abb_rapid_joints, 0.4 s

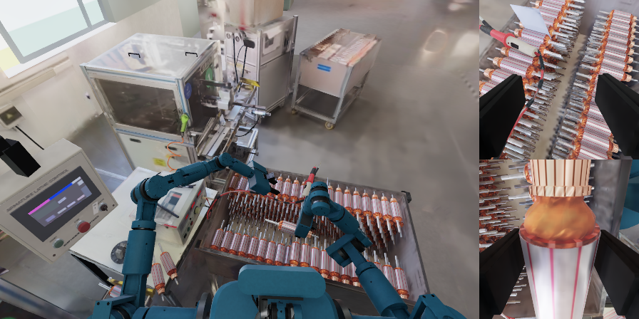R joints 160 -99 45 94 65 -132 13, 417 -155 234, 2 7 -100, -94 33 1, 47. L joints -20 88 45 -58 -2 -43 -108, 596 -55 298, 8 -73 -68, -99 -13 3, 54. Camera -116 59 1202, 70 5 -71, 5 -100 -2
T_ROB_R: MoveAbsJ [160.4,-99.1,45.0,93.6,64.7,-132.3,12.6], vmax, fine, tool0;
T_ROB_R: g_MoveTo 47.4;
T_ROB_L: MoveAbsJ [-20.4,87.7,44.5,-57.7,-2.5,-43.1,-107.8], vmax, fine, tool0;
T_ROB_L: g_MoveTo 53.6;

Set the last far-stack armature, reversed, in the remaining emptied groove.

T_ROB_R: g_MoveTo 3.0;
T_ROB_L: MoveAbsJ [-21.9,86.1,54.9,-57.7,-10.5,-28.8,-115.9], vmax, fine, tool0;
T_ROB_L: g_MoveTo 52.6;
